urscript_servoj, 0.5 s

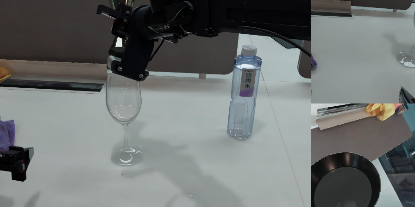R joints 45 100 93 -12 1 -151, 403 83 301, 66 65 -36, -47 74 47, 18. L joints 2 2 1 -11 14 -2, 239 271 108, 95 -20 -25, -18 -98 9, 88. Camera -327 -89 532, 87 12 -47, 14 -99 0
servoj([0.7866, 1.7513, 1.6207, -0.2039, 0.0111, -2.6328]) # right
rq_move(203) # right
servoj([0.0373, 0.0403, 0.0123, -0.1906, 0.2417, -0.0274]) # left
rq_move(0) # left

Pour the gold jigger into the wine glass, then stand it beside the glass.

servoj([0.7894, 1.7489, 1.6118, -0.2055, 0.0155, -2.6142]) # right
rq_move(255) # right
